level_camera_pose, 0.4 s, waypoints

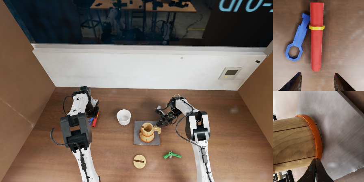R 144 848 433, -76 55 -36, 45 83 31, 0. L -287 810 480, 1 100 5, 100 -1 -7, 37. Camera 889, 1 75 66, 100 -1 0
R536712358424555464545583531000 L428702370501600505600499493037

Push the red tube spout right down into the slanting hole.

L428714370500600504600500492038
